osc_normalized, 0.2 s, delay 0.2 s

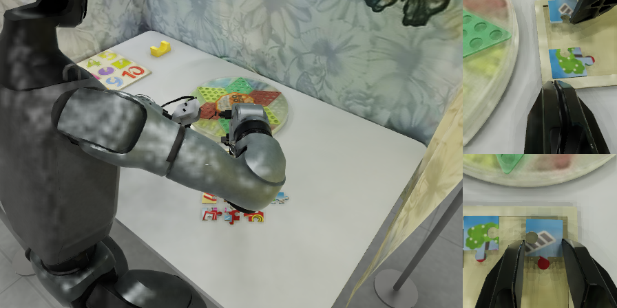R 303 -106 24, 43 34 -84, 62 -78 0, 28. L 273 -23 13, 45 -69 -56, -84 -54 -1, 0. Camera -156 -451 579, 55 46 -70, 64 -77 0

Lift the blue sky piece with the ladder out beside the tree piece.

[0.017, -0.155, -0.005, -0.006, -0.004, -0.003, 0.44, 0.000, 0.000, 0.000, 0.000, 0.000, 0.000, 1.00]
